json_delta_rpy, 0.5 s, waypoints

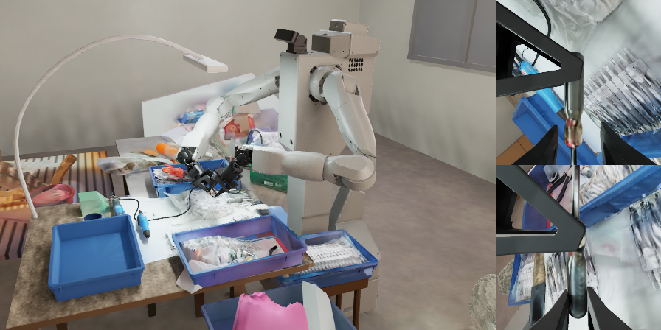R 528 142 139, -34 78 -52, 78 -8 -62, 14. L 539 189 164, 53 -33 -78, -47 65 -60, 34. Camera 956 1765 876, -32 -88 -34, -94 34 0

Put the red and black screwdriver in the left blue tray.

{"right": {"position": {"x": -1.4, "y": -0.2, "z": -1.7}, "rotation": {"roll": -0.4, "pitch": -0.2, "yaw": -0.1}, "grip": 0.00}, "left": {"position": {"x": 6.0, "y": -3.7, "z": -4.6}, "rotation": {"roll": -0.3, "pitch": -0.2, "yaw": 0.3}, "grip": 0.00}}
